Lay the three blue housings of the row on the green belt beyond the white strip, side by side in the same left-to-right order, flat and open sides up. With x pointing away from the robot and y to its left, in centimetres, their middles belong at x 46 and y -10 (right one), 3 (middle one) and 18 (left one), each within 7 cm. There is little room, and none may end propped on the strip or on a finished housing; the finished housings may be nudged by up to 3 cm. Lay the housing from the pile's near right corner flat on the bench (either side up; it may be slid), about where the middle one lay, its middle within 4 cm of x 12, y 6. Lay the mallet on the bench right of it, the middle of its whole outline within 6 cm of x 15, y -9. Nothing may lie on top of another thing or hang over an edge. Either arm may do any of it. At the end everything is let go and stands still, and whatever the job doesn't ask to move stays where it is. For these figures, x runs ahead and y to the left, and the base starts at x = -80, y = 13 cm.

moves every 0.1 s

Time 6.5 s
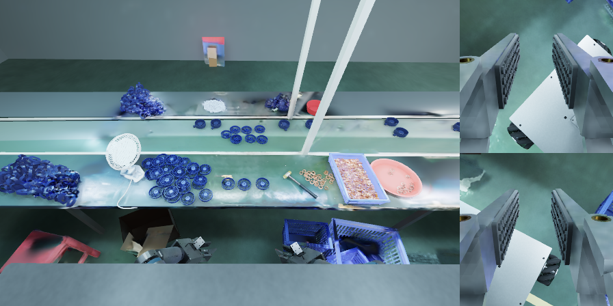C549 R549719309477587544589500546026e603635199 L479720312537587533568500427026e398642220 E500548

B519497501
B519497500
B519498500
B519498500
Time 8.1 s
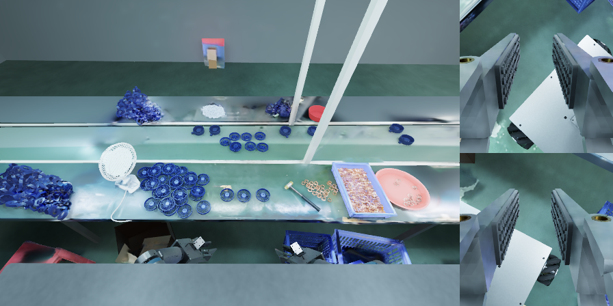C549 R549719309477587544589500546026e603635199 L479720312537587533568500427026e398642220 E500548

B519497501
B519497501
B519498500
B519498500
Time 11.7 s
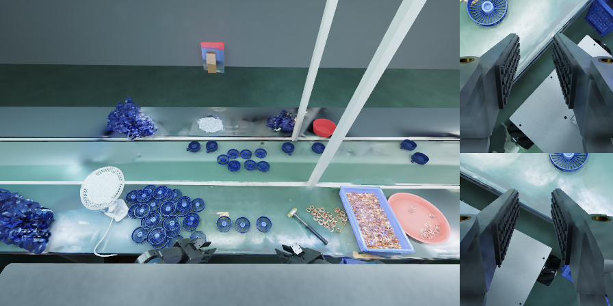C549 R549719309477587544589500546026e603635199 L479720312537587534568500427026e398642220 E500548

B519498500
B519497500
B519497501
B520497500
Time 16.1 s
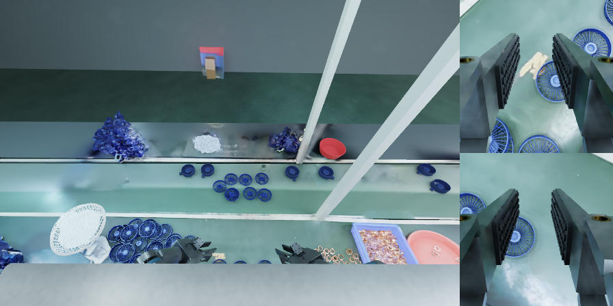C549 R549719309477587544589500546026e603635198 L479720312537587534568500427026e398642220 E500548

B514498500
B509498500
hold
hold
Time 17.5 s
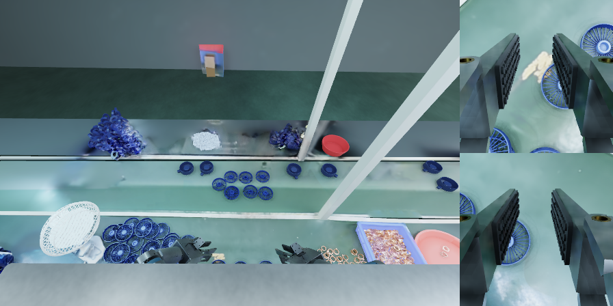C549 R549719309477587544589500546026e603635199 L479720312537587534568500426026e398642220 E500548

R500517500e500518500 L500518500e500518501
R500517500e500518500 L500518500e501518501
R500518500e500518500 L500517500e501518501
R500518500e500518501 L500518500e501518501
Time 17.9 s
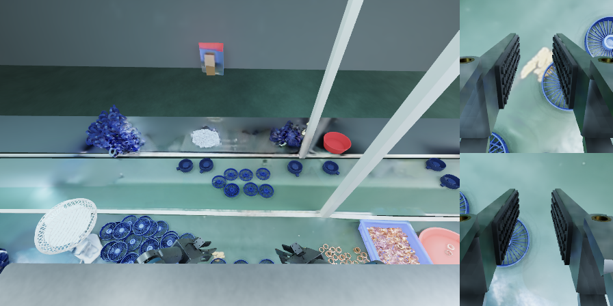C549 R549719309477587544589500546026e603635199 L479720312537587534568500426026e398642220 E500548

R500518500e500517500 L500518500e501518501
R500518500e500517500 L500518500e500517501
R500518500e500518500 L500518500e500518501
R500518500e500518500 L500518500e501518501
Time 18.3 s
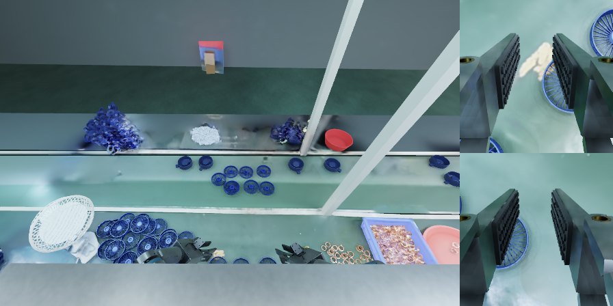C549 R549719310477587544589500546026e603635199 L479720312537587534568500426026e398642220 E500548

R500517500e500518500 L500518500e501518500
R500517500e500517500 L500517500e501517501
R500518500e500518501 L500518500e500517501
R500518500e500518500 L500518500e500518501
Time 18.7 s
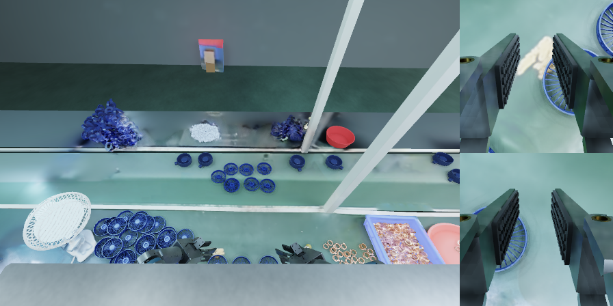C549 R549719309477587544589500546026e603634199 L479720312537587534568500426026e398642220 E500548

R500512500e500512500 L500512500e501512501
R500506500e500506500 L500506500e501506500
R500502500e500503500 L500502500e501503501
R500502500e500504500 L500502500e500504501
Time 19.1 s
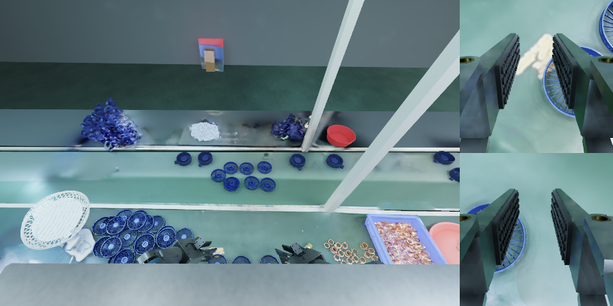C549 R550720310477587544589500545026e603635199 L479720312537587534567500426026e398642220 E500548

R500503500e500505500 L500503500e500505501
R500503500e500506500 L500503500e501506500
R500503500e500505500 L499504499e501505500
R500503500e500503500 L500503500e500503501
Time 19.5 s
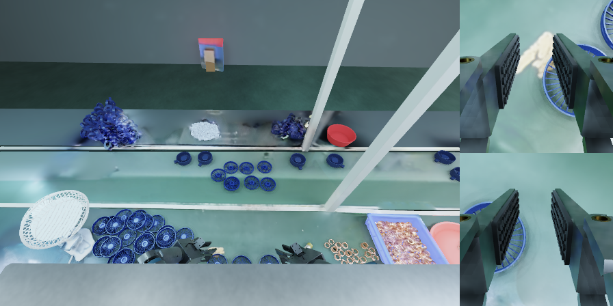C549 R549720310477587544589500546026e603635199 L479720312537587534567500426026e398642220 E500548

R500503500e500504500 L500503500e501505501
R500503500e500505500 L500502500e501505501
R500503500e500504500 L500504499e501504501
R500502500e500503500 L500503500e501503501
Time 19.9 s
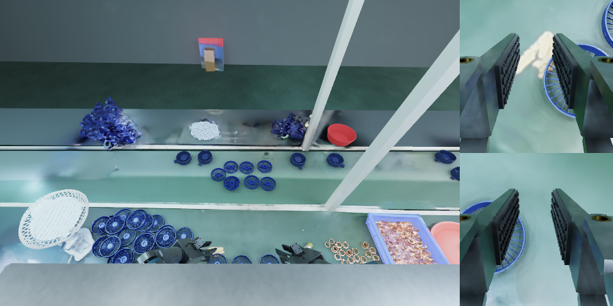C549 R549720310477587544589500546026e603635199 L479720312537587534567500426026e398642220 E500548

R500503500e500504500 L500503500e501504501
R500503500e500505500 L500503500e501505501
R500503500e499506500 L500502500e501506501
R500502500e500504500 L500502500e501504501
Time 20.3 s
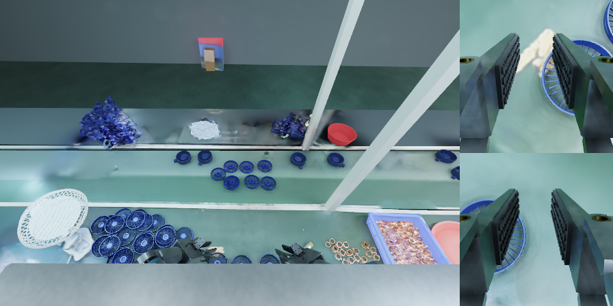C549 R549720309477587544589500546026e603635199 L479720312537587534568500426026e398642220 E500548

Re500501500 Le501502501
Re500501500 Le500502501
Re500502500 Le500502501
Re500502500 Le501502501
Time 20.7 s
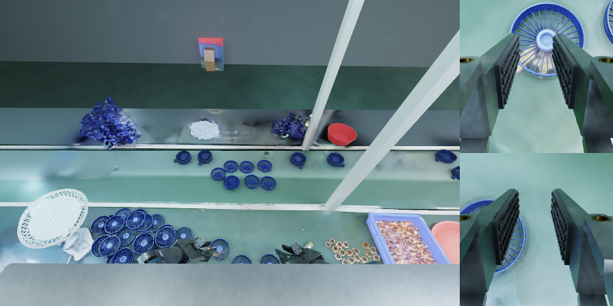C549 R549720309477587544589500546026e603635199 L479720312537587534568500426026e398642220 E500548

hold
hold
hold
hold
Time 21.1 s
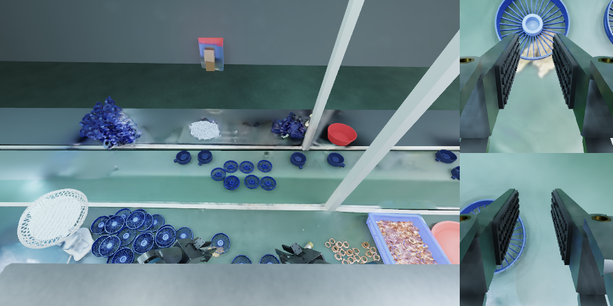C549 R549720309477587544589500546026e603635199 L479720312537587534568500426026e398642221 E500548

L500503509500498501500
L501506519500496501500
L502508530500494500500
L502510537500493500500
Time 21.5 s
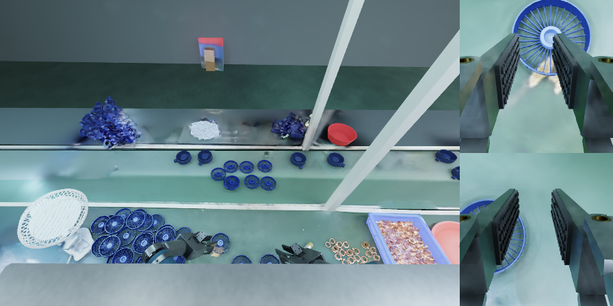C549 R549720309477587544589500546026e603635199 L479723321534587536572500431026e402643225 E500548

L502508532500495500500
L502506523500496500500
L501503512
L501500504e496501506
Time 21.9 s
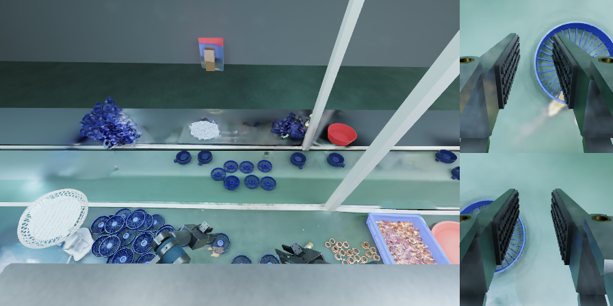C549 R549720309477587544589500546026e603635199 L480725329532587537576500434026e407644231 E500548

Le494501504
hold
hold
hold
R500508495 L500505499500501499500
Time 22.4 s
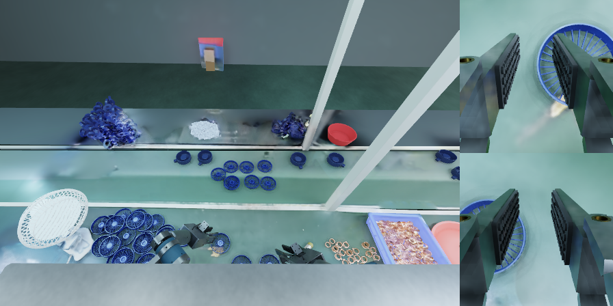C549 R549720309477586545589500546026e603635198 L480725329532587537576500435026e405644232 E500548

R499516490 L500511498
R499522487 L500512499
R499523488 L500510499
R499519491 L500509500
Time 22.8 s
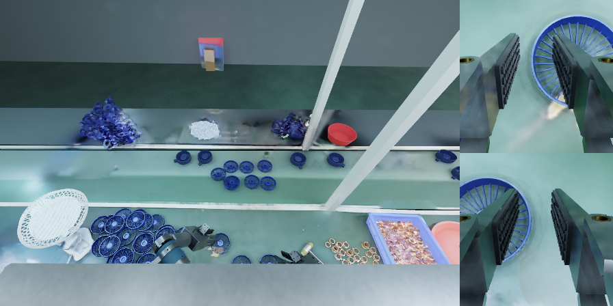C549 R549728305477587545589500546026e604634196 L481729328533587537575499434026e404644232 E500548

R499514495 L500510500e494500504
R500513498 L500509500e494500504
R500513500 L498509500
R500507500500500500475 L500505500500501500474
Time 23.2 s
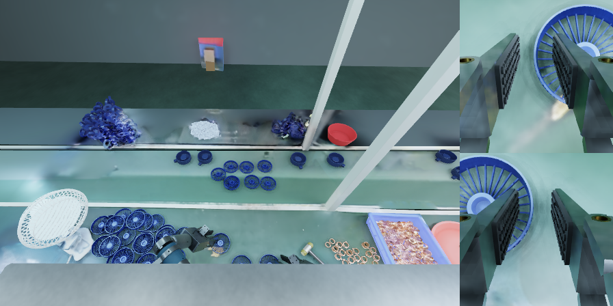C549 R549734303477587544589500545020e604634196 L480733328533587537575499434021e403644233 E500548

R500501501500500500475 L500502500500501500474
R500500500500500500487 L500500501500500500486
hold
hold
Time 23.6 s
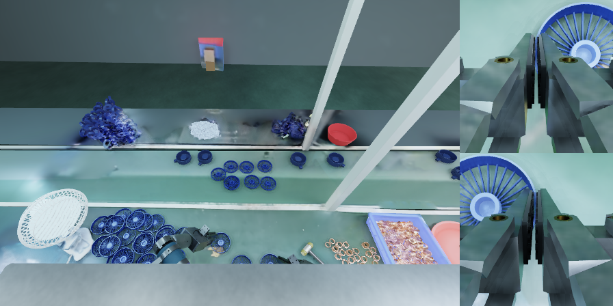C549 R549734303477587544589500545002e604634196 L480733329533587537575499434002e403644234 E500548

hold
R500492500 L500492500
R500484501 L500484500
R502478507 L500478508
R505474515 L500474516
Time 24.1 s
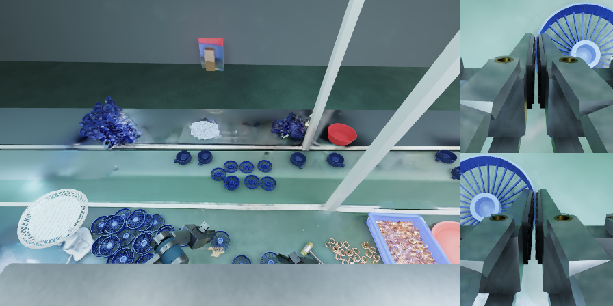C549 R549727305477587544589500546002e604633196 L480726330533587536575499434002e403644235 E500548

R503485510 L500483512
R501496503 L500496503
hold
hold
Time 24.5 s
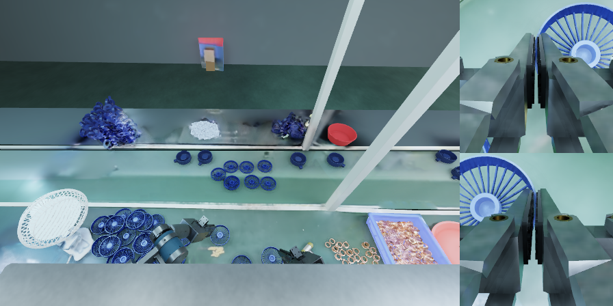C549 R550724308477587544589500546002e604635198 L480723333533587537575500434002e403644237 E500548

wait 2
R504500513500502500499 L500500506500499500499
R508500526500504500499 L500500512500497500499
R513499543500507500499 L500499520501496500499
R517500553500509500499 L499500526501496500499
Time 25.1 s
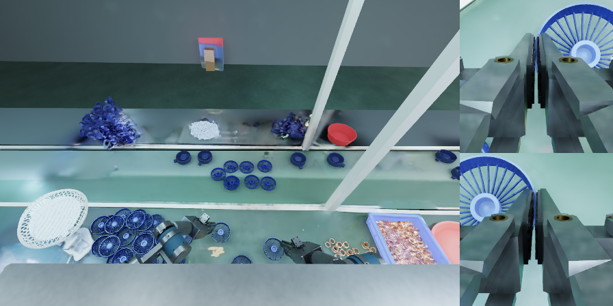C549 R555724320481587545592500539002e601638207 L480724338531587538577500437002e406644241 E500548

R517498559501510500499 L499499533500494500499
R517498560500510500499 L500498537500493500499
R518499560500510500499 L500498538501493500499e505495533
R518498560501510500499 L499499538501494500499e501494535
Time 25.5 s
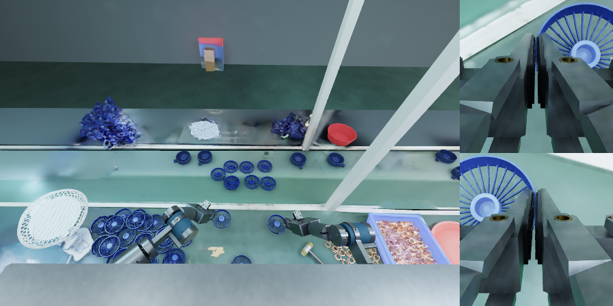C549 R563724345488587548597500525002e595642226 L479723353527587542584500445002e410642252 E500548

R518498560501510500499 L498499539501494501499
R518499560500510500499 L499499538500493500499
R516503554500507500499 L500501538500494500499e507489534
R514507549501504500499 L499503538501494500499e504487536
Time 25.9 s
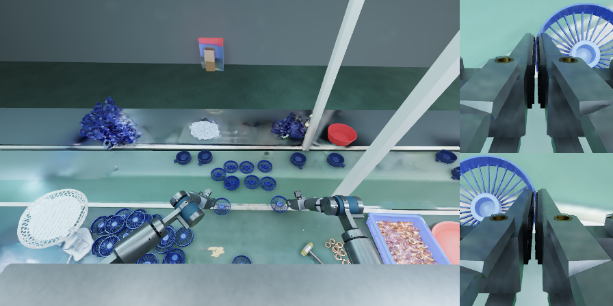C549 R570726368494587549599500513002e591642247 L479724369523587544589500454002e414638265 E500548

R512511542 L499504538501497500499
R511513538 L498506536
R507514524 L500505532
R504513513 L500505526e501483531
